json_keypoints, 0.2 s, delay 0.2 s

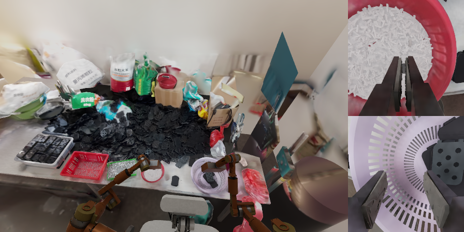R 487 -188 148, 12 33 -94, 21 -93 -30, 31. L 498 220 107, 22 -19 -96, 1 -98 19, 2. Camera -92 30 1322, 70 5 -71, 8 -100 1
{"right": {"points": [473.3, -226.8, 260.7, 481.9, -163.9, 155.8, 492.5, -211.3, 140.6]}, "left": {"points": [471.9, 242.6, 222.4, 498.3, 209.5, 109.5, 498.0, 231.2, 105.3]}}

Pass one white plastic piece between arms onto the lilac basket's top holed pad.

{"right": {"points": [471.3, -220.4, 268.5, 478.4, -139.9, 177.4, 485.8, -175.4, 156.2]}, "left": {"points": [472.6, 235.1, 250.1, 493.6, 176.8, 146.9, 493.9, 195.0, 138.6]}}
